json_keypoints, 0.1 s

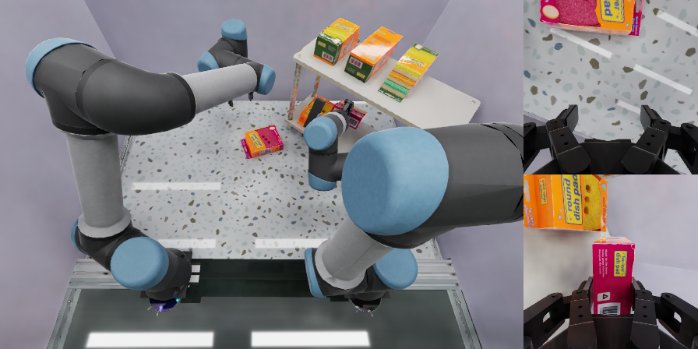R 469 -267 206, 68 -49 -55, 44 -32 84, 37. L 633 95 115, 0 0 -100, -41 91 0, 72. Camera -104 15 852, 48 0 -88, 0 -100 0
{"right": {"points": [387.4, -208.1, 271.8, 456.5, -257.6, 182.4, 481.7, -275.9, 230.2]}, "left": {"points": [632.6, 94.9, 234.6, 614.4, 136.6, 114.5, 651.7, 52.9, 114.7]}}

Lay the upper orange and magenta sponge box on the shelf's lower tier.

{"right": {"points": [409.9, -213.3, 232.9, 473.1, -269.7, 143.3, 496.4, -290.6, 191.2]}, "left": {"points": [632.6, 94.8, 234.6, 614.4, 136.6, 114.5, 651.7, 53.0, 114.7]}}
